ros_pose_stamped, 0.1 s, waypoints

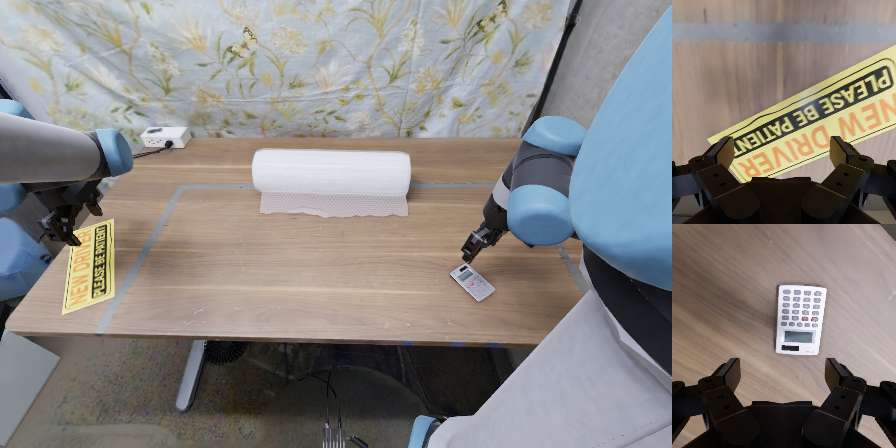R 466 -289 84, 5 5 -100, -60 80 1, 75. L 524 606 86, 2 11 -99, -100 1 -2, 85. Camera 44 6 627, 67 2 -74, 2 -100 -2
right_pose: {position: {x: 0.4657, y: -0.2892, z: 0.0837}, orientation: {x: -0.314, y: 0.949, z: 0.017, w: 0.033}}
right_gripper: {position: 0.0748}
left_pose: {position: {x: 0.5243, y: 0.6056, z: 0.0863}, orientation: {x: -0.701, y: 0.711, z: 0.032, w: 0.047}}
left_gripper: {position: 0.0848}

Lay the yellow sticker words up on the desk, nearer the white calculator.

right_pose: {position: {x: 0.4312, y: -0.2951, z: 0.0834}, orientation: {x: -0.262, y: 0.965, z: 0.001, w: 0.001}}
right_gripper: {position: 0.0749}
left_pose: {position: {x: 0.4944, y: 0.6397, z: 0.0901}, orientation: {x: -0.704, y: 0.703, z: 0.067, w: 0.073}}
left_gripper: {position: 0.0849}
